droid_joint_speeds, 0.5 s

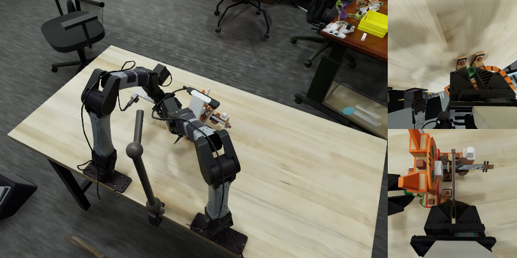R joints 55 95 70 -44 35 57, 302 -9 108, 63 -10 -77, -16 -99 0, 8. L joints -4 102 71 -47 31 -83, 358 125 66, 14 -53 -84, 95 -16 26, 18. Camera -382 -345 1064, 56 29 -78, 47 -88 0

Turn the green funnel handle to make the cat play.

[0.02, -0.03, 0.04, -0.07, 0.01, 0.02, 0.76, 0.00, 0.00, 0.00, 0.00, 0.00, 0.00, 0.86]
